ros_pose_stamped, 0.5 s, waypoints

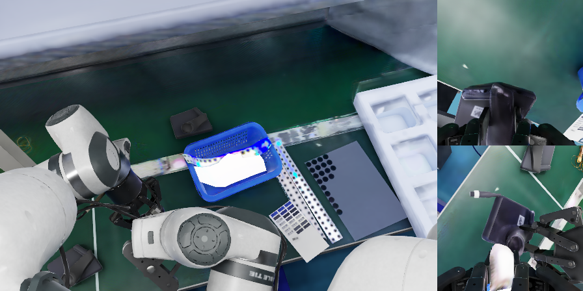R 277 183 220, 34 18 -92, 76 53 38, 28. L 336 222 150, -38 -24 -89, 53 -85 0, 37. Camera 37 141 1045, 44 -13 -89, -29 -96 0
right_pose: {position: {x: 0.2769, y: 0.1832, z: 0.2203}, orientation: {x: 0.459, y: 0.867, z: 0.160, w: 0.111}}
right_gripper: {position: 0.0283}
left_pose: {position: {x: 0.3361, y: 0.2221, z: 0.1500}, orientation: {x: 0.935, y: 0.269, z: -0.224, w: 0.066}}
left_gripper: {position: 0.0367}

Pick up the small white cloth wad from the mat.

right_pose: {position: {x: 0.2722, y: 0.1365, z: 0.2262}, orientation: {x: 0.459, y: 0.867, z: 0.160, w: 0.110}}
right_gripper: {position: 0.0004}
left_pose: {position: {x: 0.3780, y: 0.2333, z: 0.1270}, orientation: {x: 0.961, y: 0.186, z: -0.194, w: 0.071}}
left_gripper: {position: 0.0000}
